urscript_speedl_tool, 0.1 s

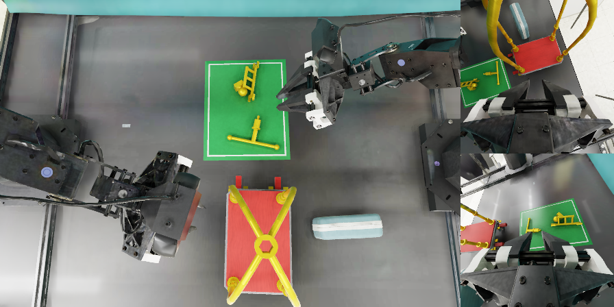R 81 585 249, -82 57 -7, 9 24 97, 20. L -79 507 17, 56 81 -18, -30 -1 -96, 30. Camera 680, -4 97 23, 100 4 0

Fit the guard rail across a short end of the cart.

speedl(in_tool([-0.010, 0.134, 0.081, -0.31, -0.10, -0.34]), a=5) # right
rq_move(199) # right
speedl(in_tool([0.000, 0.000, 0.000, 0.00, 0.00, 0.00]), a=5) # left
rq_move(135) # left
